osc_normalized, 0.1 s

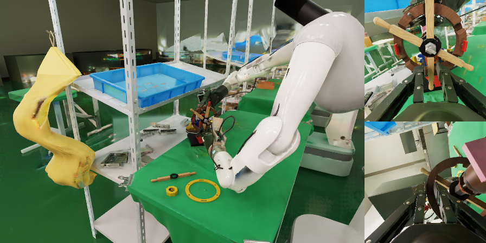R 436 61 235, 9 98 -19, -22 -17 -96, 16. L 409 78 142, 61 -80 1, -78 -60 -19, 23. Camera 2 988 551, 47 -81 -35, -86 -51 0

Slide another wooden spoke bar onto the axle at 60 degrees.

[0.000, 0.000, 0.000, 0.000, 0.000, 0.000, 1.00, 0.000, 0.000, 0.000, 0.000, 0.000, 0.000, 0.47]
